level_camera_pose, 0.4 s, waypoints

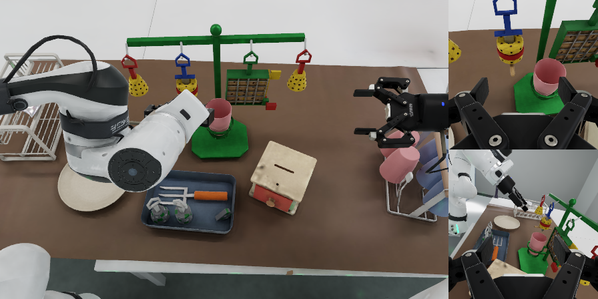R 269 482 388, -97 17 16, 12 -24 96, 84. L -96 560 467, 9 58 81, 99 -1 -10, 87. Camera 856, 0 85 52, 100 0 0
R567620347403517516512476596084 L476640367509558581599499490087

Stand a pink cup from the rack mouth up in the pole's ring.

L475642364508562578599501489088
